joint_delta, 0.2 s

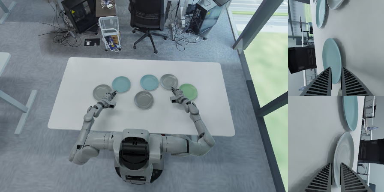R joints -67 -54 -25 -86 -40 9 10, 644 -293 24, 81 31 -50, 46 18 87, 21. L joints 92 32 -6 -110 58 -16 -27, 554 250 55, 81 -31 -49, -46 17 -87, 24. Camera -178 -42 1416, 46 1 -89, 5 -100 1

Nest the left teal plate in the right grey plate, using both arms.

R512510491511494502501499 L500500500500501500500502
